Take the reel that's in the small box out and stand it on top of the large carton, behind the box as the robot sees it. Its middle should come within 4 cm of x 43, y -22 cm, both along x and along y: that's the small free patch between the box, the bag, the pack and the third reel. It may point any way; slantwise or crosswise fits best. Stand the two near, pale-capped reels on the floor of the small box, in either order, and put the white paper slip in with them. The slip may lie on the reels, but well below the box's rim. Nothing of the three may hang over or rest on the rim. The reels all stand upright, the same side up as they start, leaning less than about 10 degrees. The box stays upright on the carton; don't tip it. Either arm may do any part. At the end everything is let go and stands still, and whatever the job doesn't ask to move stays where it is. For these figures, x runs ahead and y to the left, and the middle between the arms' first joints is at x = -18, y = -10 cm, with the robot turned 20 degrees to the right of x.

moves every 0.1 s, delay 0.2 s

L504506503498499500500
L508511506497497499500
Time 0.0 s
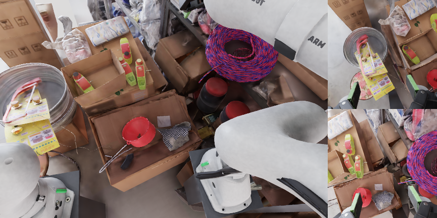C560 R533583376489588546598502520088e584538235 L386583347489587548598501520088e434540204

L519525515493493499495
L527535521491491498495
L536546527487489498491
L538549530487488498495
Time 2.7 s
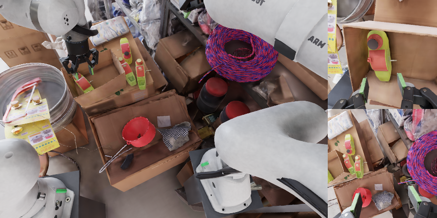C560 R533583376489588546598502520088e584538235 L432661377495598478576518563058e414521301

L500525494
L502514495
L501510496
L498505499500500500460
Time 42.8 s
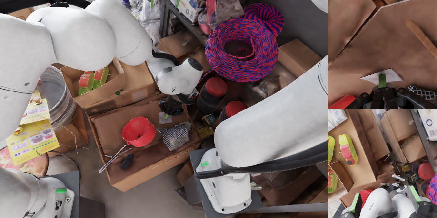C560 R510607418499599510598499519088e560513306 L521714362477596486594518471000e457570331

L503499510
L503499510
L502500510
L502500509
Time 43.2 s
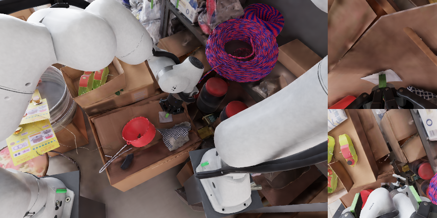C560 R510607418499599510598499519088e560513306 L522713364477596486594518471000e457571331

L502500510
L502500509
L501501507
L500502506
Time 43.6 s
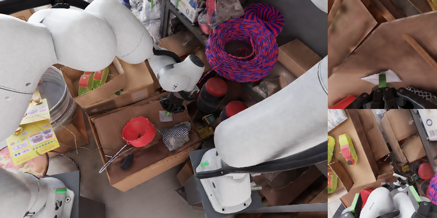C560 R510607418499599510598499519088e560513306 L522713365478596486594518471000e457571331

L500502506
L500502506
L500502506
L500502506
L500502505
L501495503
L501490501
L500488499502505500514
L498490495502510500505
L498497497505520499515
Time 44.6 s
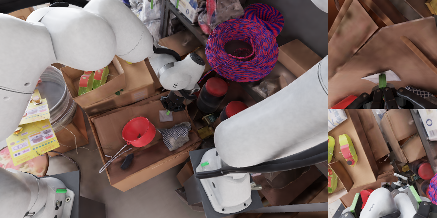C560 R510607418499599510598499519088e560513306 L523711366478597488594518470001e458569330

L497501500507527499506
L495503500509532499525
L496503500509535498515
L495502502509534498528
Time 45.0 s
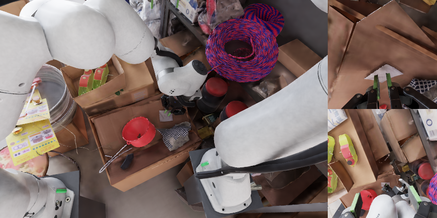C560 R510607418499599510598499519088e560513306 L522710365477597503579520442018e458564328

L494503502509534498519
L496502502509531498523
L497502500508528498513
L497501503507521499518
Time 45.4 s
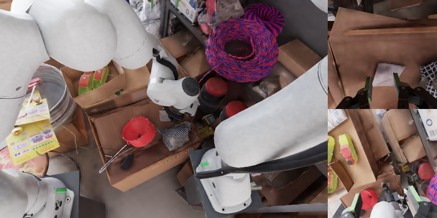C560 R510607418499599510598499519088e560513306 L521711366488596525540528413046e460560324

L497501502505516499509
L498500502503511499509
L499499501502507499500
L499499502502503500500
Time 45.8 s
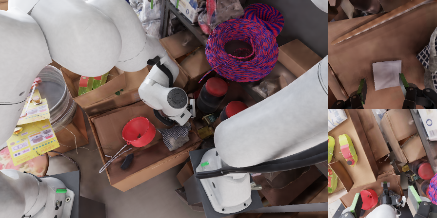C560 R510607418499599510598499519088e560513306 L520712366499594535512535407065e462558322

hold
hold
L499499501
L499499502
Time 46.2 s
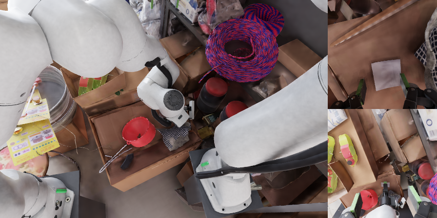C560 R510607418499599510598499519088e560513306 L520712366501593536508536407067e462558322

hold
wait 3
L500501497
L501503495501500499500
L501503496
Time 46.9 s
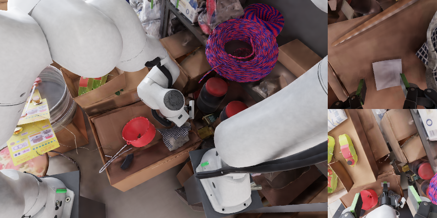C560 R510607418499599510598499519088e560513306 L520712366501593537508537407067e462558322

L501504497502501499500
L500505497502501499500
L500505497
L501505499
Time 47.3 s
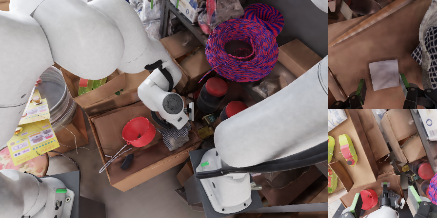C560 R510607418499599510598499519088e560513306 L520713364502592539508538408067e463558321

L500506503
L501507504
L502507503
L502505503
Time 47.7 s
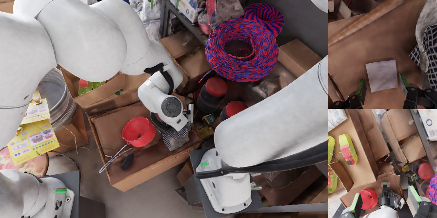C560 R510607418499599510598499519088e560513306 L520714364502592539508539408067e464559321

L501505502
L500506502
L500500500
hold
